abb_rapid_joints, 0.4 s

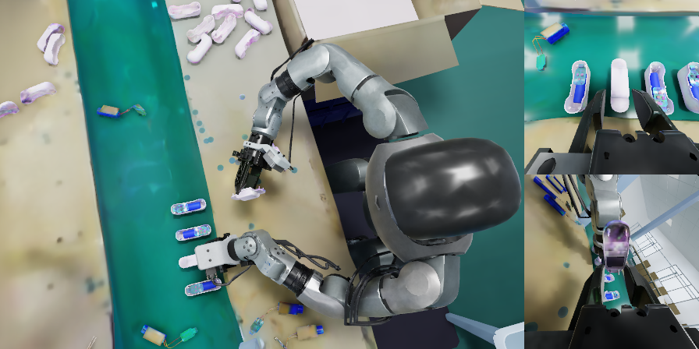R joints -48 -64 67 20 -1 -54 -13, 289 -86 119, 46 88 -10, 58 -22 78, 25. L joints -58 17 -42 24 -70 25 55, 404 44 30, 76 5 -65, 7 -100 0, 38. Camera 266 48 864, -3 -21 -98, -99 16 0
T_ROB_R: MoveAbsJ [-48.3,-63.7,67.4,20.3,-1.0,-53.6,-13.3], vmax, fine, tool0;
T_ROB_R: g_MoveTo 25.0;
T_ROB_L: MoveAbsJ [-57.7,16.9,-42.0,24.0,-70.0,25.1,54.5], vmax, fine, tool0;
T_ROB_L: g_MoveTo 37.7;

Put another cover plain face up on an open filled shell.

T_ROB_R: MoveAbsJ [-48.3,-63.7,67.4,20.4,-1.0,-53.6,-13.3], vmax, fine, tool0;
T_ROB_R: g_MoveTo 0.0;
T_ROB_L: MoveAbsJ [-58.1,17.3,-41.3,22.3,-70.9,26.4,55.8], vmax, fine, tool0;
T_ROB_L: g_MoveTo 40.3;
